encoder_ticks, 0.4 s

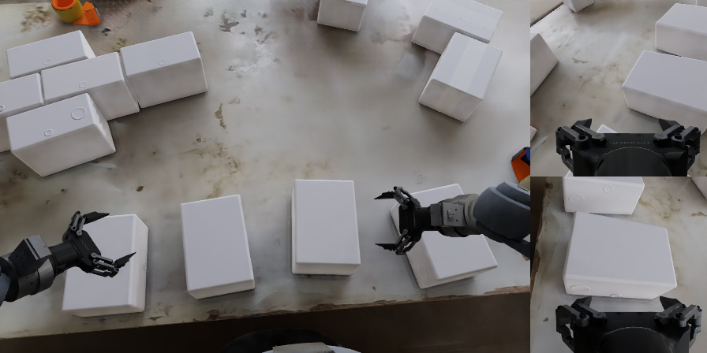R joints -126 -3 63 121 27 -12 -36, 355 -233 141, 27 51 -82, 96 -10 26, 102. L joints 138 -29 -90 -122 -32 21 49, 353 330 207, 49 -49 -72, -82 -54 -19, 102. Camera 94 46 996, 42 -3 -91, -8 -100 0
614,2012,2768,3425,2359,1907,1635,102,3616,1723,1021,657,1679,2287,2605,102

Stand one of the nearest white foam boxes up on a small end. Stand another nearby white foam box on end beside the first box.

614,2012,2768,3425,2359,1907,1635,102,3587,1908,1193,637,1833,2193,2577,102
